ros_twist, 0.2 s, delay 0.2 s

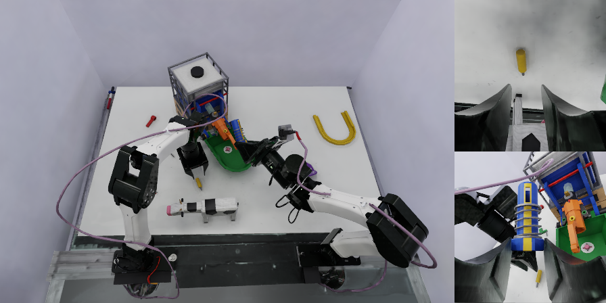R 303 -20 250, 80 59 10, 52 -62 -59, 38. L 292 136 68, 1 -5 -100, 35 -94 5, 36. Camera -169 60 981, 52 -3 -86, -3 -100 2

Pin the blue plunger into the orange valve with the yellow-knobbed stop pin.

right_twist: {linear: {x: 0.000, y: 0.000, z: 0.000}, angular: {x: 0.00, y: 0.00, z: 0.00}}
right_gripper: {position: 0.000}
left_twist: {linear: {x: 0.000, y: 0.001, z: -0.002}, angular: {x: 0.00, y: 0.00, z: 0.00}}
left_gripper: {position: 0.035}
